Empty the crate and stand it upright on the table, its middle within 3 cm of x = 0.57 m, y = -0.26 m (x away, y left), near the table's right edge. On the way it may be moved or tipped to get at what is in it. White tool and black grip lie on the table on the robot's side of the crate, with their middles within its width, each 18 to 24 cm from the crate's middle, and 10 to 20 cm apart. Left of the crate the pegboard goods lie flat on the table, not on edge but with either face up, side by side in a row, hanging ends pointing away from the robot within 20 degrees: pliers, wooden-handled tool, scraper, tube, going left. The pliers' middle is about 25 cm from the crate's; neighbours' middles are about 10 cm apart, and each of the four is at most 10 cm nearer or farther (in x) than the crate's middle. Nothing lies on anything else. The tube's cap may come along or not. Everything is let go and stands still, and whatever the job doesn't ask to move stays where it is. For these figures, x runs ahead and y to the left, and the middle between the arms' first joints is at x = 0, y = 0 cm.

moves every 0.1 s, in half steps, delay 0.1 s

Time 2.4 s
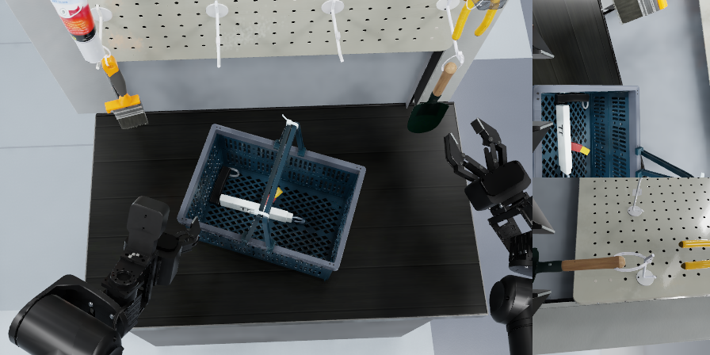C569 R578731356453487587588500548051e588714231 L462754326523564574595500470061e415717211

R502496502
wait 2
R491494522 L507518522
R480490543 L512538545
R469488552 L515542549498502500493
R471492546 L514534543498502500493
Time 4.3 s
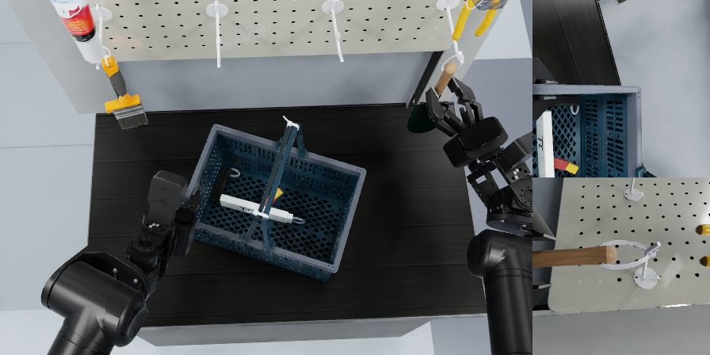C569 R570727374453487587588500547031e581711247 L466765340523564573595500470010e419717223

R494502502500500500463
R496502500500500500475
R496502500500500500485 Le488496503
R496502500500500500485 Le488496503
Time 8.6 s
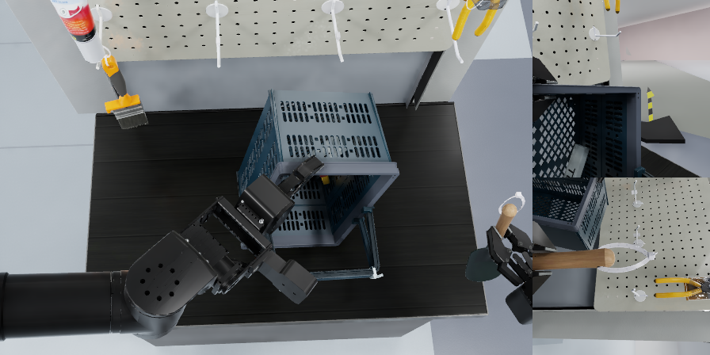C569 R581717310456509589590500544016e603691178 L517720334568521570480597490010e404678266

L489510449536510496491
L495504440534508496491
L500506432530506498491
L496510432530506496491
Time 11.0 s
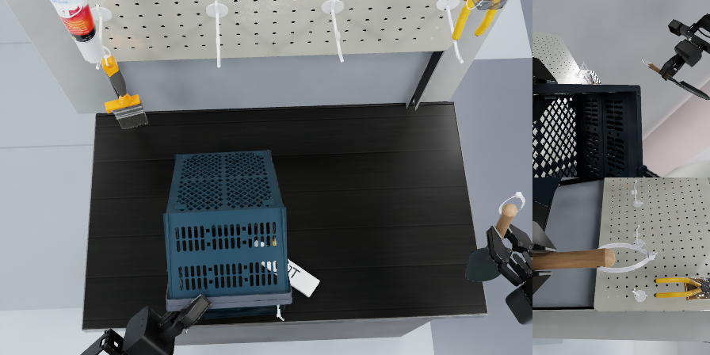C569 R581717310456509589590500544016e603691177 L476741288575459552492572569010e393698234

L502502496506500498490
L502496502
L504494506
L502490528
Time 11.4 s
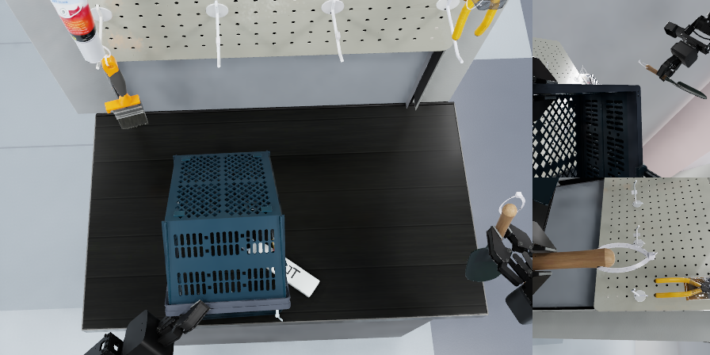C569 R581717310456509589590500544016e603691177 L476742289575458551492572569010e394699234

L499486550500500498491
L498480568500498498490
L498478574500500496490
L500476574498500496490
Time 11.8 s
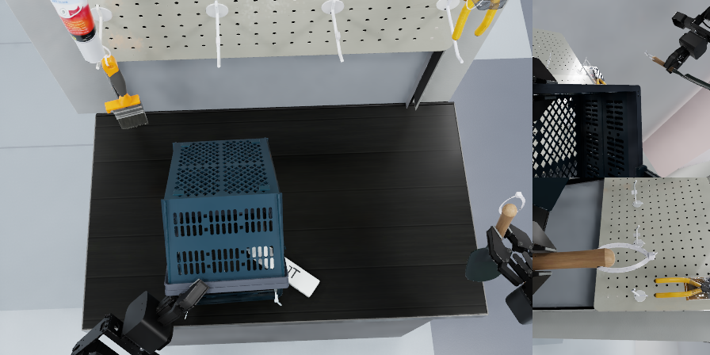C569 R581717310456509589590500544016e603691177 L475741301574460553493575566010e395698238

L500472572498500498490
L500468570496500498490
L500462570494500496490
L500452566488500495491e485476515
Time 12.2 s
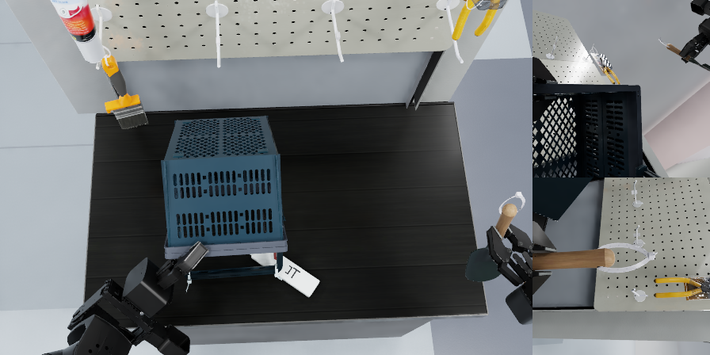C569 R581717310456509589590500544016e603691177 L475738313574462555494578562010e395694242

L500444564484500495490e477468511
L499446552488500495491
L501442552488500495490
L503440550482500495490
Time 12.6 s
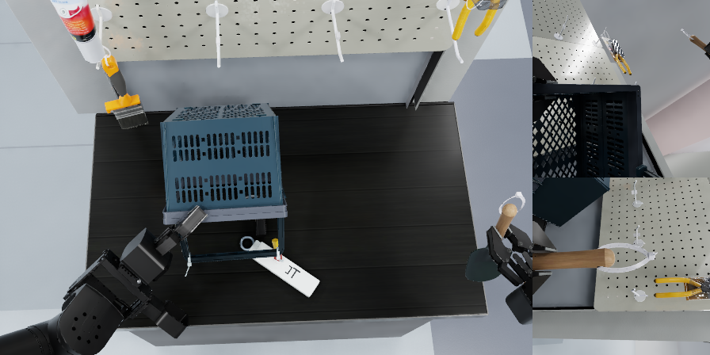C569 R581717310456509589590500544016e603691177 L475731324573469561495587550010e391688245

L501438546484500495490
L502448534492500498491
L504458528492500498491
L505462526492500496491
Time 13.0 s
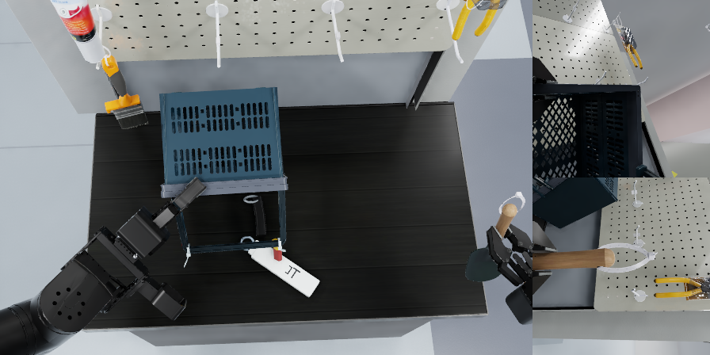C569 R581717310456509589590500544016e603691177 L475724331573476565496592538010e388683246

L503464522494500496491
L503468520494500498491
L503472516
L503472514498500498491
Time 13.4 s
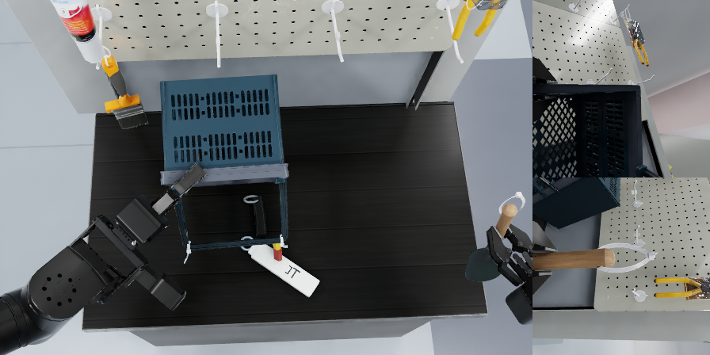C569 R581717310456509589590500544016e603691177 L475720335572480566497594533010e386680247

L503474514496500498490
L503474512498502498491
L503474514498500498491
L503478510
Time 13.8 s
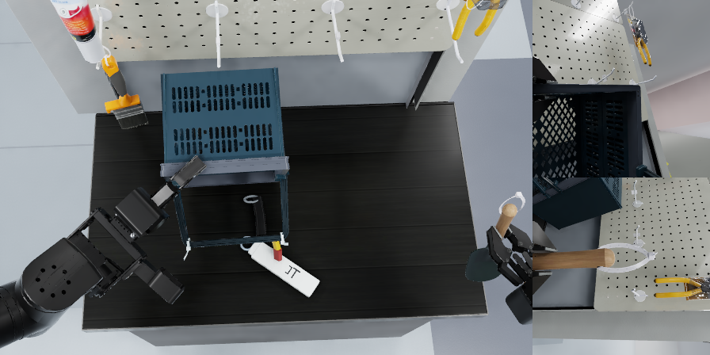C569 R581717310456509589590500544016e603691177 L475718337572483567497596528010e386678247

L504482504
L504486502
L502486502
L502486502
L504486502
L504486502
L504486504
L504486504
L512476493490494491491
L521464481477488487491
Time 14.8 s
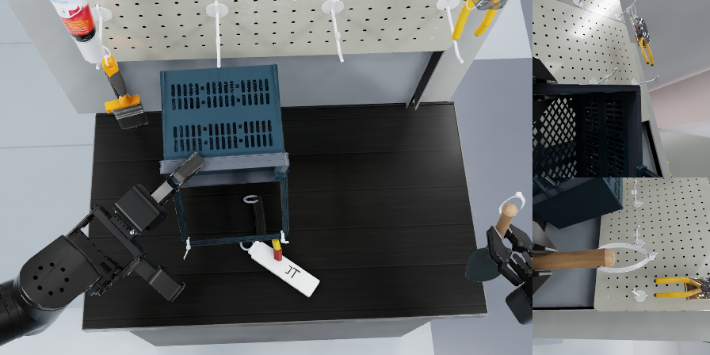C569 R581717310456509589590500544016e603691177 L475717337570485570497597524010e384677246

L530460472473486484491
L528464474473486484491
L527466477473486482491
L525468483473486482491
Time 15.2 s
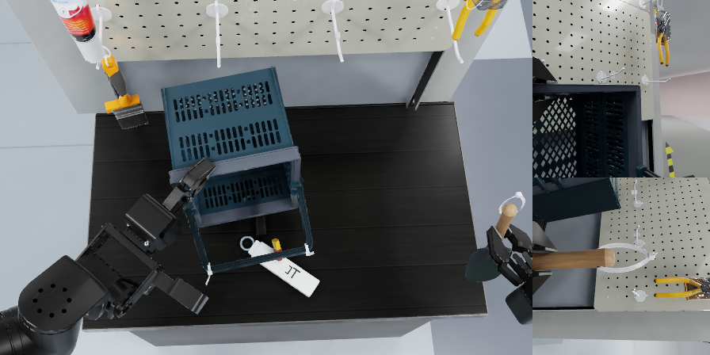C569 R581717310456509589590500544016e603691177 L480713332560496580506600501010e382677243

L525460489475486483491
L522454495477486483491
L524450503477486481491
L524452507475484481491
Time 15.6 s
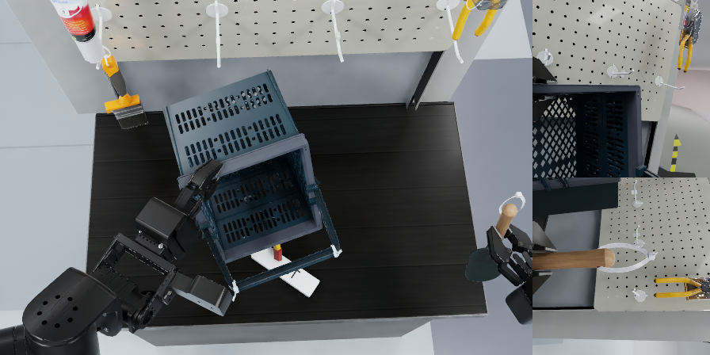C569 R581717310456509589590500544016e603691177 L483708331550508586518596480010e383678244

L523458517477484481491
L523462523479486479491
L519470527479484479491
L516476529479482479491e545542519
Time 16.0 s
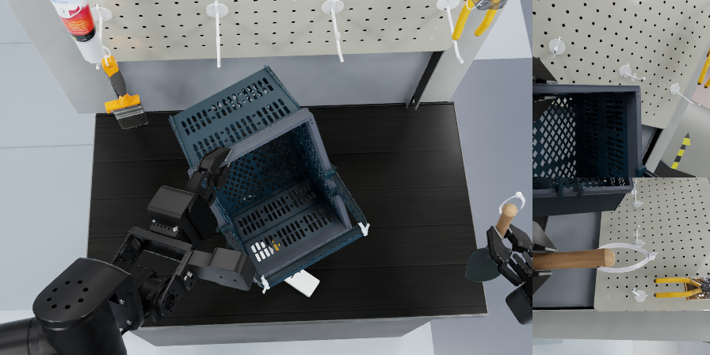C569 R581717310456509589590500544016e603691177 L486704336540522589535586464010e390684248

L517484527479482477491e549550515
L513492525479480477491
L509500525481480477491
L509502525483480475491
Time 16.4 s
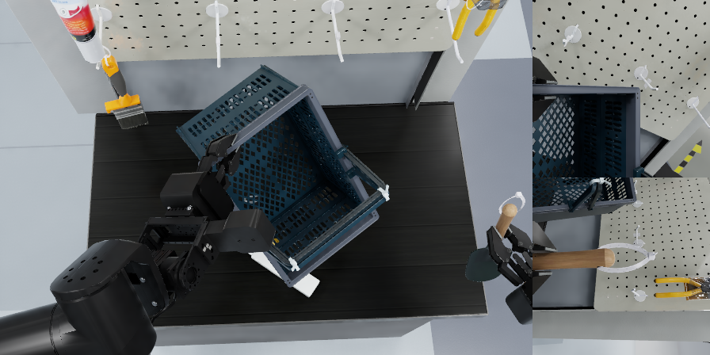C569 R581717310456509589590500544016e603691177 L488705340532530590551574457010e399692250

L507512522481478473491
L509518519481478473491
L513526517481480473491
L513532515484480471491
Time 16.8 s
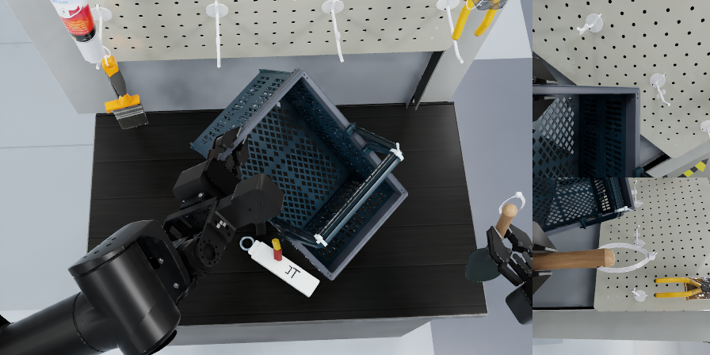C569 R581717310456509589590500544016e603691177 L490712344524539589571555456010e413703249

L517540515484480471491
L523546513482482471491
L531548514483484473491
L533548516485486475491
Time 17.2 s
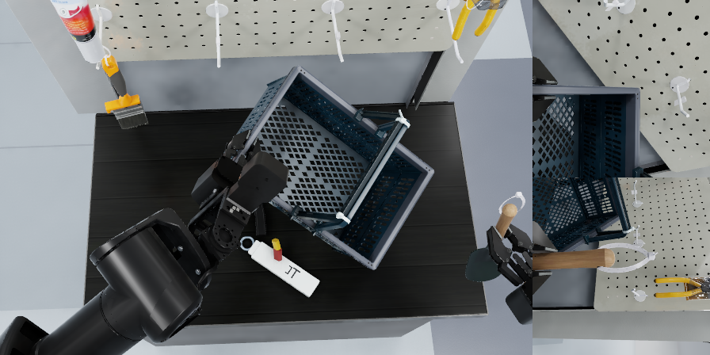C569 R581717310456509589590500544016e603691177 L495722347522546586585535460010e425710245

L537550516485488477491
L537550518485488481491
L537548518485490483491e537500512
L539546518487492483491e529494518
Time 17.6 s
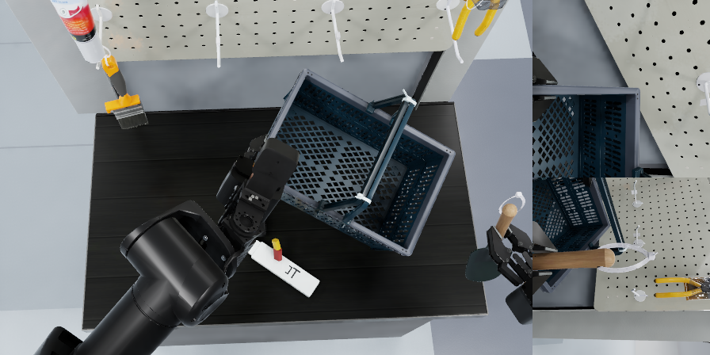C569 R581717310456509589590500544016e603691177 L502733349522553582591520463010e434712244

L535542522489492487491
L539544518489492487491
L541544516489494487491
L539546518489494489491e525484525
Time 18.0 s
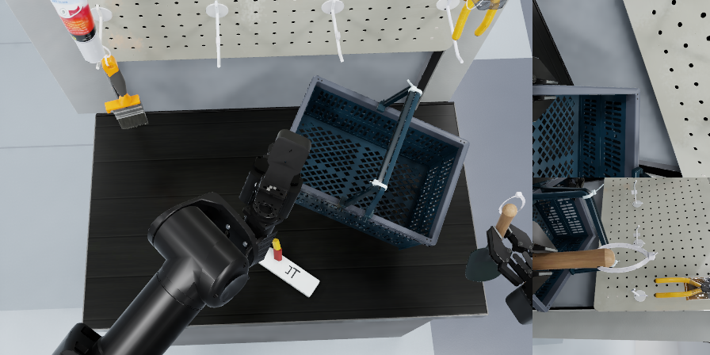C569 R581717310456509589590500544016e603691177 L509744352522558578594510466010e441711247

L537544518490494491491e516480531
L533542520494498494491
L531540516496498494491
L526536509496498496491
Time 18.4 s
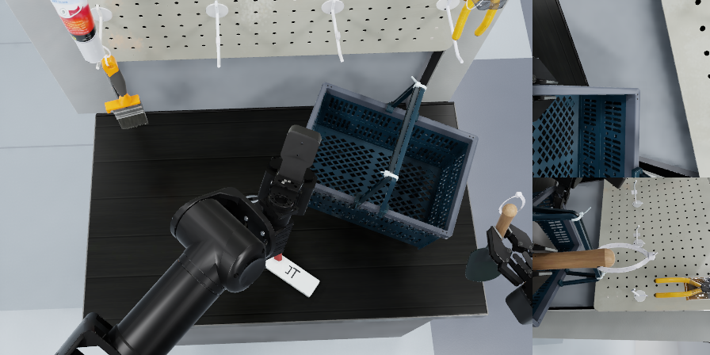C569 R581717310456509589590500544016e603691177 L516757355523563575595502469010e445708252

L520528509498500498491
L513508511
L512506509500500498491
L514508509e501484520
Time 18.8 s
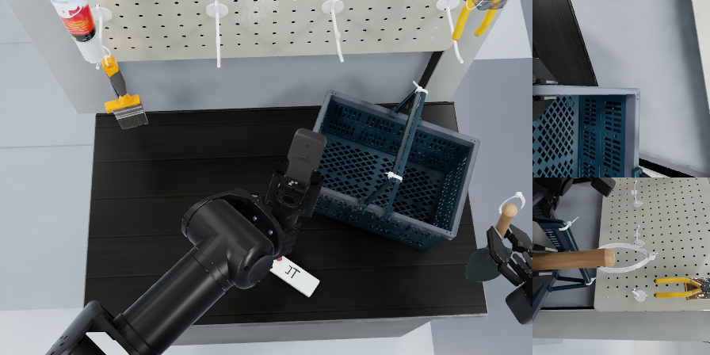C569 R581717310456509589590500544016e603691177 L517761356523564574595501469010e446706255

L512508507
L508504506
L510504507500500500490
L510508505e503482520
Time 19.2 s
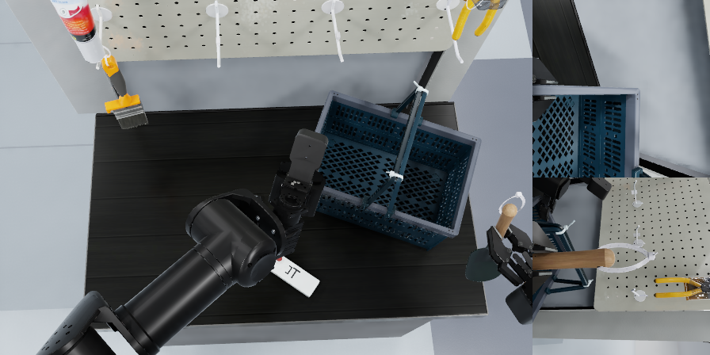C569 R581717310456509589590500544016e603691177 L519764357523564573595500470010e447703258

L508506506
L506508504
L504504502
hold
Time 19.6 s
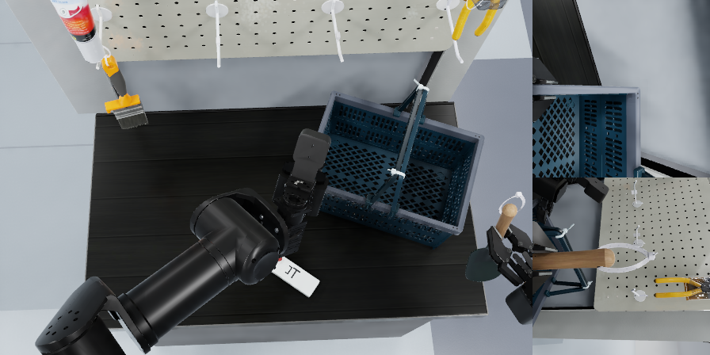C569 R581717310456509589590500544016e603691177 L520765357524564573595500469010e447701261

hold
hold
R484502499 L500500500498500500536
R466506498 L500500500498500500536
R454508495 L500498500500500500528
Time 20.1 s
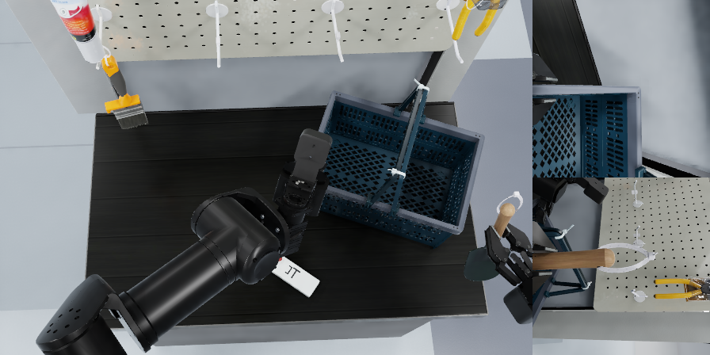C569 R578718310457509590590499544016e603692177 L520766357523564573595500469035e447700261

R454506497 L500498500500500500510
R462504500 L495476480
R466504500 L490454461
R470502500 L488446455e436500498
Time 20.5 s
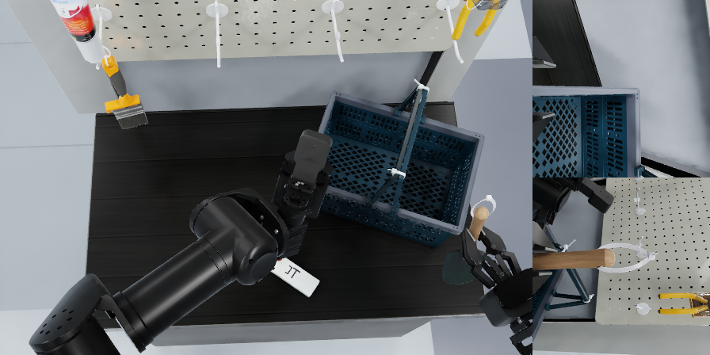C569 R571719309456510590590500544016e601693177 L519761354522564573595501470044e442701260

R468504500 L480448459502500496500e434500496
R466506500498498500490 L472444464508500498500
R466506500 L470450464508498496500
R464504500496500498490 L462456468510496495500
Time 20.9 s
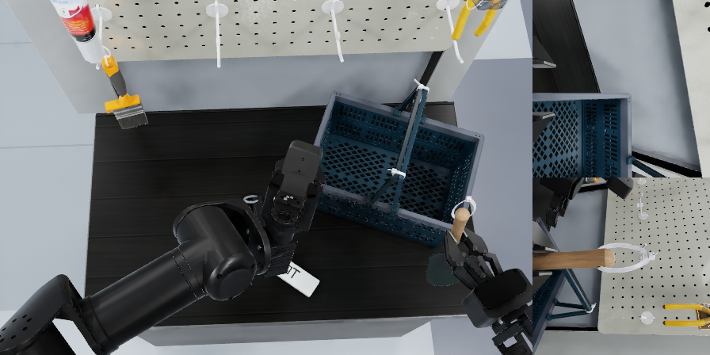C569 R565720309456511589590500544016e600694177 L513750346522561576596501471044e429702258

R462508500492500496490 L452456471512494495500
R458508500492498498490 L447456473514494497500
R472506500 L467472482510496497500
R470508500494498498490 L465472484510496497500
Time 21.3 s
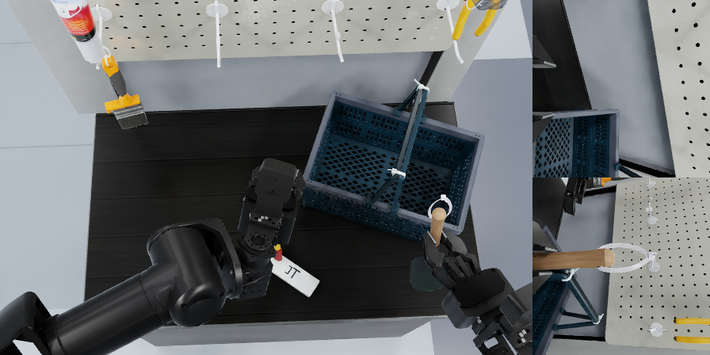C569 R558723309457517588590500544016e601694178 L503741341520552583597501475044e417703252

R462512502490498493490 L453460481514494495500
R454510501490498493490 L445456479516492495500
R468504502494498498490 L465474484508496496500
R466506502492498498490 L467470488510496497500
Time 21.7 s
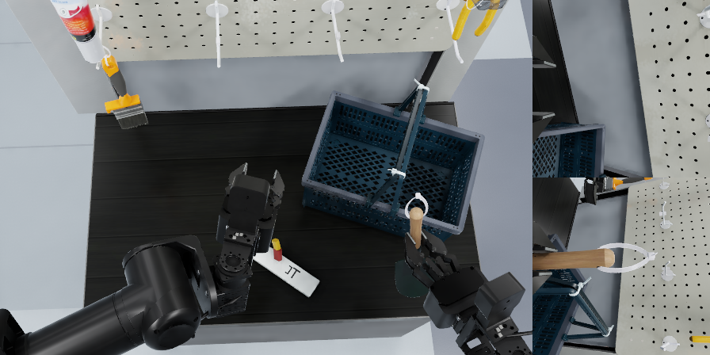C569 R552725309457524587589500545016e602695180 L495735338518545587598501479044e410702247

R462512502490500495490 L456454492516494497500
R452508501490498495490 L447452489518494497500
R468504502494498498490 L466470494510496497500
R468502502494498498490 L468470498510496499505
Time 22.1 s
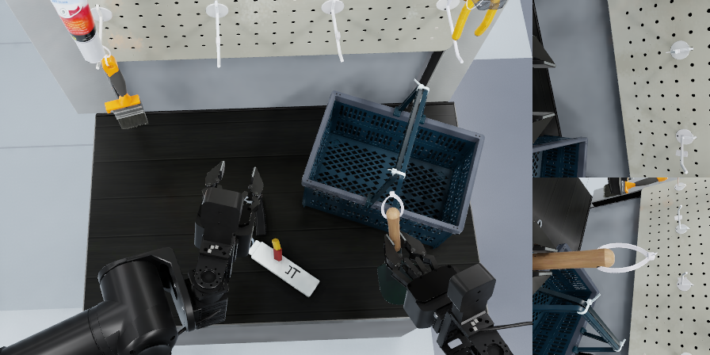C569 R544729309458533585590500544016e602697184 L486726337515534593599501483044e402700243

R464514502490498495490 L460452502516496497505
R454508503490498495490 L448446503520494497500
R470502504494498498490 L468466500512496499500
R468500506496498500490 L470468504510496499505
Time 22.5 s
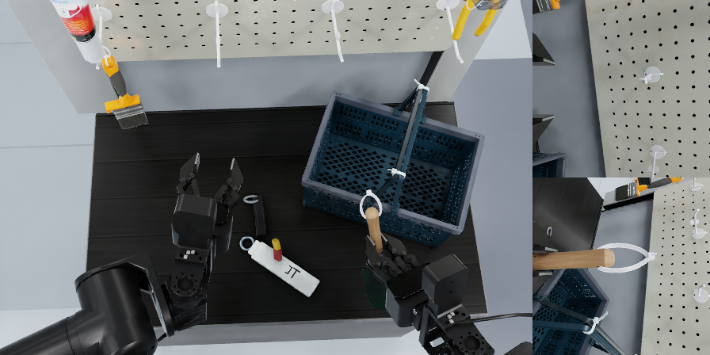C569 R538731310459539582589500545016e601700188 L479718338512525596599502487048e397698240

R464514506490500497490 L461452512516496497505
R454512505490500497490 L451444515520494497500
R468502506 L467464508514496499500
R468504506494500502490 L469464508514498499505
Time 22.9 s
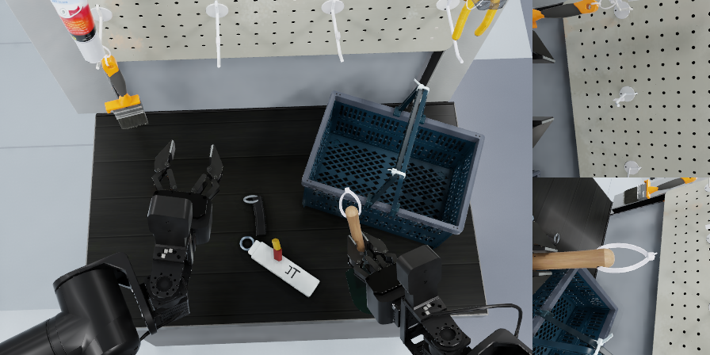C569 R531735310460546579590501544016e598705194 L470708340509512599600502491053e392695238

R465514508490500499490 L461450512518496499505
R459512512490500501490 L453442515520494499500
R471508508494500502490 L469462508512496499500
R471508510494502502490 L467462510514496499505e491498485
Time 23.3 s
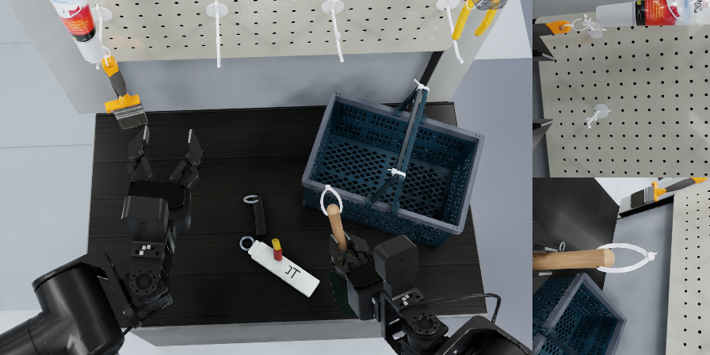C569 R525737311461552576590504544016e594710199 L463699343506500600600502494057e390693236

R467518510490502499490 L461448512518496499505e489498485
R459516514492502502490 L451448515520494497500
R471508512 L465464510514496499500
R471512510494502504490 L465468510512496501505
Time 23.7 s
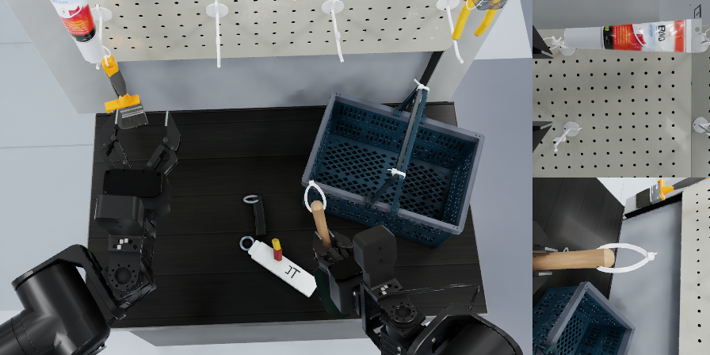C569 R520740313462555574590506542016e588714203 L456690345503489599600502497061e388692234

R469520512490502503490 L459452514518496499505
R461520514490502503490 L451444517520494499500
R473510513494502502490 L467462512512496499500
R473512513494502504490 L467460512514496499500
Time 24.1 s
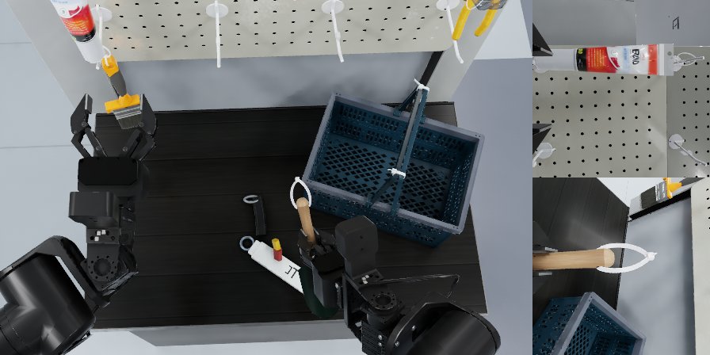C569 R514744315462560571591510540016e582717208 L448681347500478598600501500065e386691234

R471520516492504506490 L459450514520494499500
R463522516490504505490 L451442517520494499500
R473514513492504504490 L467460512514496501500
R465518518490504505490 L484482503506498500500
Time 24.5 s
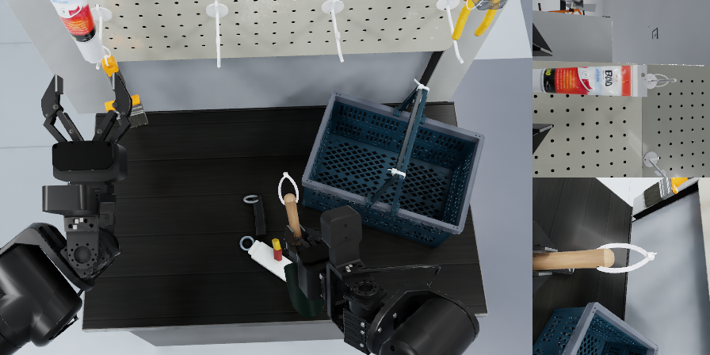C569 R509749318463564567592516535016e574720213 L441672350496466594600500504065e386690234

R455532523485506509490e466510540 L496496500
R442536529485508511490e465508548
R448538531486508507490
R442536529483506509490
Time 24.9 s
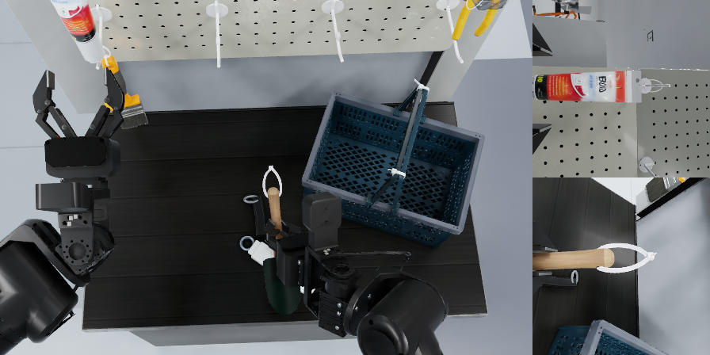C569 R500757322463569563593524528016e567721219 L440672350496466594600500504065e385689234

R444536529483506509490
R444536529485508509490e471496552
R444534529485508509490e479494557
R448540527484506505490
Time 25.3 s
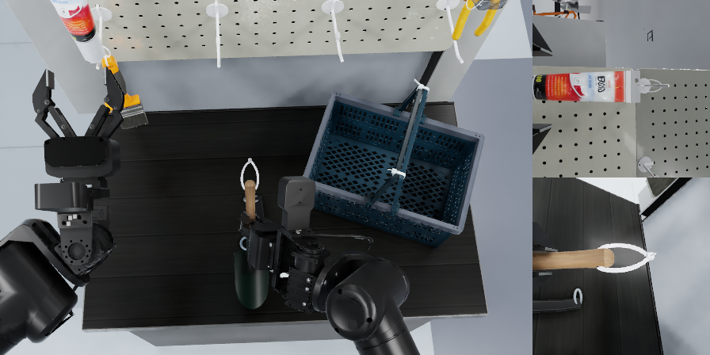C569 R490765328462573556592533519016e558721228 L440672350496466594600500504065e385689234

R444536529484506507490
R442534529485508509490e465486554
R446534531485508509490e478482563
R452540527486504505490
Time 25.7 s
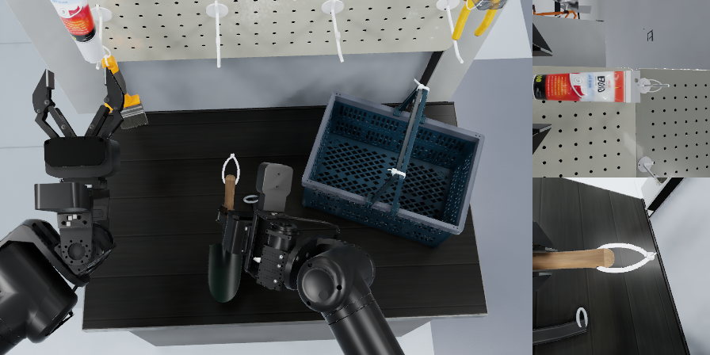C569 R479774333460577549591541509016e551719238 L440672350496466594600500504065e385689234

R454540527488506505490
R463546524492504504490
R475554521496500502490
R485558517
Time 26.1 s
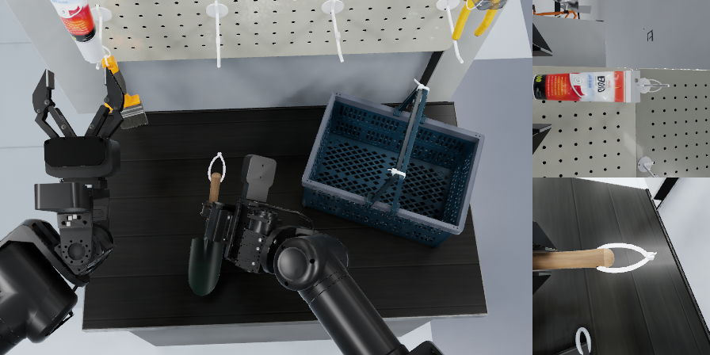C569 R472786338459579545589545503016e548713250 L440672350496466594600500504065e385689234

R491562514
R496552508
R500542506502498494490
R500520504502498496523
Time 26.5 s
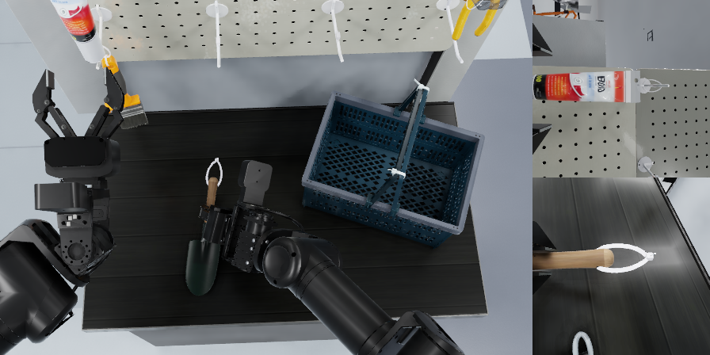C569 R470795339458579545589546501016e546710257 L440672350496466594600500504065e385689234

R504504502502496494523
R504496504500498498519
R500494502500498500506
R508472492
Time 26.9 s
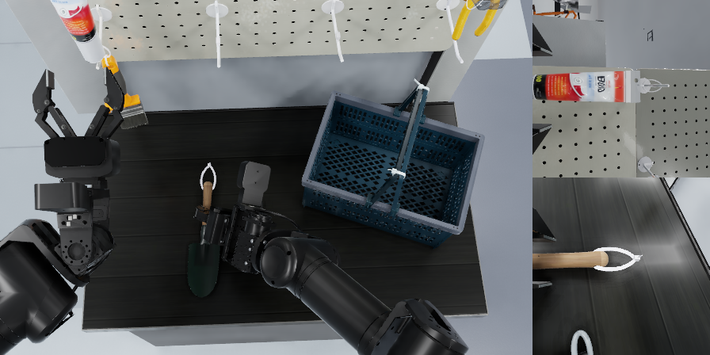C569 R471794339459580545590544503037e549709258 L440672350496466594600500504065e385689234

R515454481
R519458479e567510492
R511478487e542498502
R509482490
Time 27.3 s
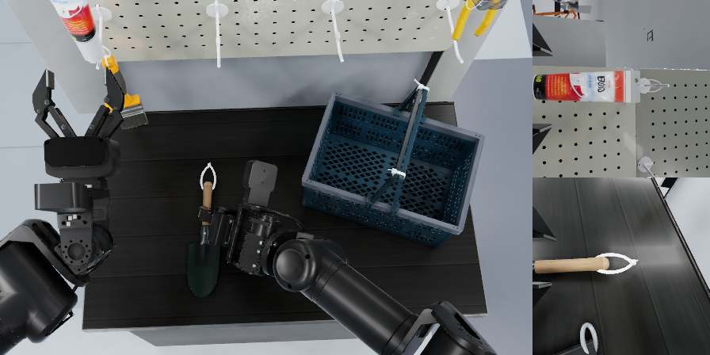C569 R475788336459580544590544503037e556710257 L440672350496466594600500504065e385689234

R506474492
R507478490
R509486488
R507486490
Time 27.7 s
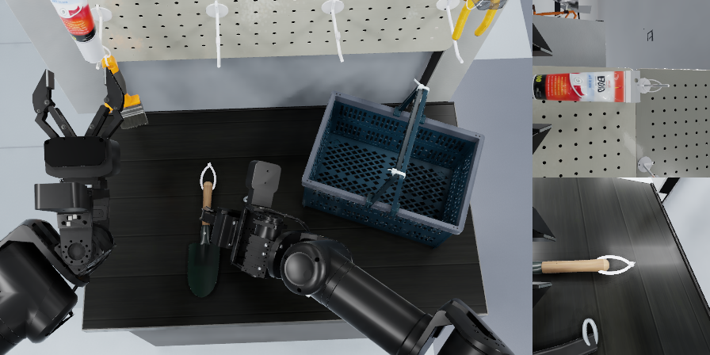C569 R476783334459579545590544504037e562710256 L440672350496466594600500504065e385689234

R504488494
R504488494e518494507
R504488492e520494507
R506488496
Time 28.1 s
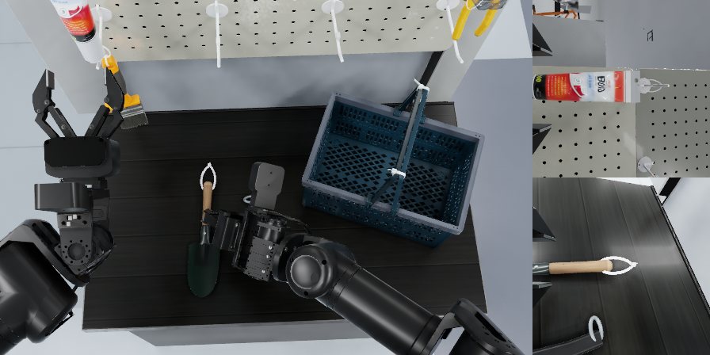C569 R477781332459580544590544503037e564710256 L440672350496466594600500504065e385689234

R500492500
hold
hold
hold
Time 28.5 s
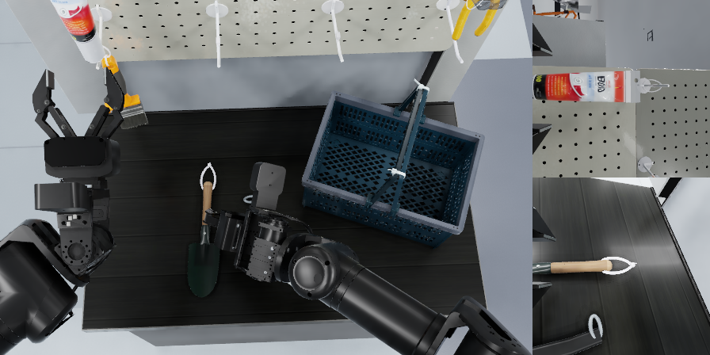C569 R477780332459580544590544505038e568709256 L440672351497466594600500504065e386689236

R515496485502490494506 L501492522
R530496470503478488506 L499486546
R540496466505474486509 L497480556
R540494466505474486507 L495478556
R538494464503474486509 L495480550
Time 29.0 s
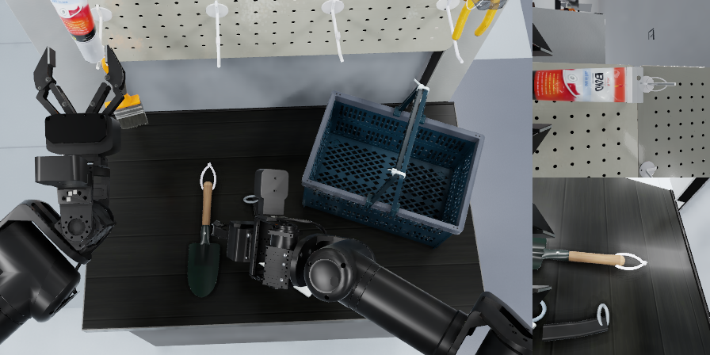C569 R484780325459582539591536520046e575707257 L440669360497466594600500503066e389690240

R538494466503474486507 L495480546
R538494468505474486509 L498482542
R538494470505474488507 L498482540
R538496472503474488509 L499490524500498500460
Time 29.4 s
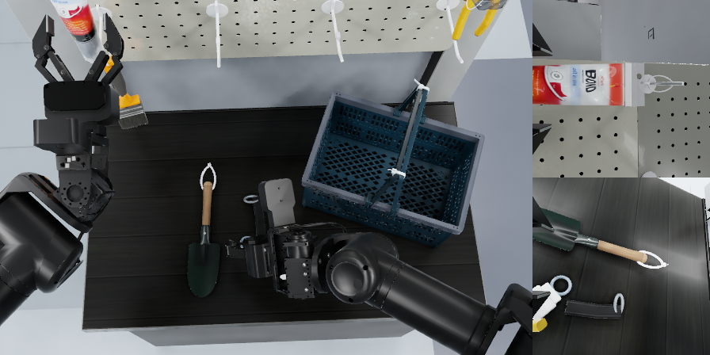C569 R491779317460585533589527538056e583703258 L440666368497466594600500503066e392690245

R539496476505474486507 L498496508500498500460
R537496478505474486500 L498498502500500500460
R537496478503474486500 L500498502500500500460
R537496482503474486500 L500488500500500500460
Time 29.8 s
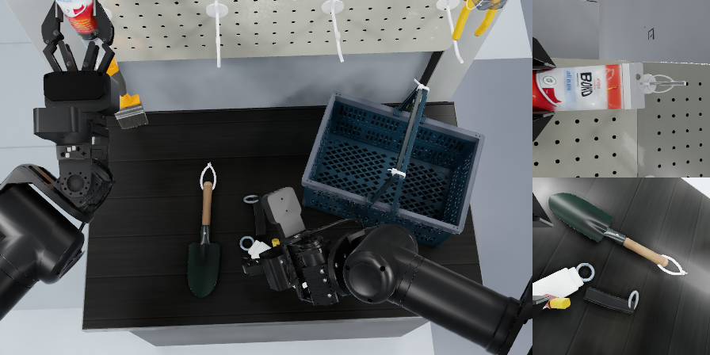C569 R499779312463589527582518555062e589698260 L440665369496466594600499504041e392689246

R537496486505474488500 L498478496500500502460
R537498488505474488500 L499472476
R539500488503474486500 L500474456e479496475
R533498492503476486500 L503482452e480498471
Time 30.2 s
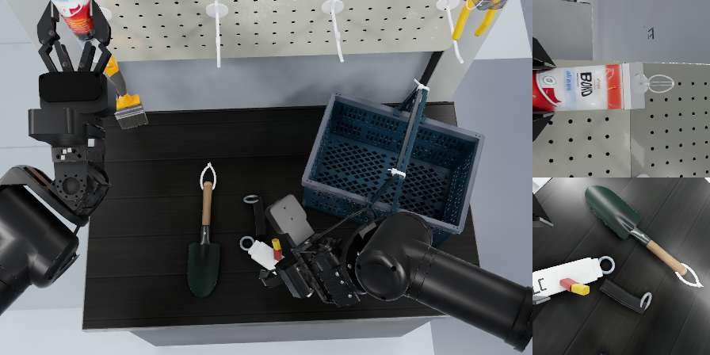C569 R508779308467592522570508571062e593693262 L440661363497466594600500503041e389688243

R528498496503482490500 L500488458
R522498495502484492500e508492500 L500488466
R514500497502490494500 L499492482
R506498496502494498500 L499494486
